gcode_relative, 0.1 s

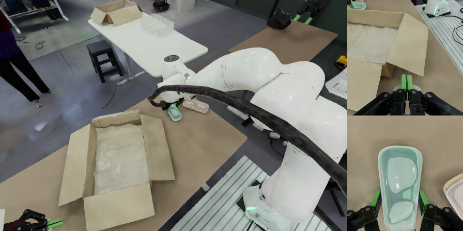R 624 -388 16, 0 1 -100, -23 -97 0, 61. L 422 254 146, -20 -79 -58, -97 24 0, 0. Camera 154 1 752, 47 -40 -79, -65 -76 0

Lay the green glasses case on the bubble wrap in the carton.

T1 G91 G1 X-1.0 Y5.0 Z22.1 A0.0 B0.0 C1.6 S22.1
